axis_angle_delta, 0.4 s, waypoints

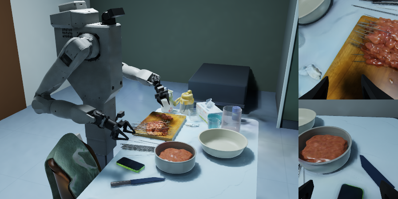R 383 -349 191, 94 -1 -34, 0 -100 2, 89. L 405 226 165, 56 -54 -63, -82 -50 -29, 46. Camera 976 -1648 915, -33 88 -34, 94 35 0

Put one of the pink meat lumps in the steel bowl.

right position: -0.2 0.0 -0.4; rotation: 0.41 0.10 -0.90 0.5
left position: -1.1 0.0 -0.3; rotation: 0.46 0.09 -0.89 17.9; gripper: 4.5
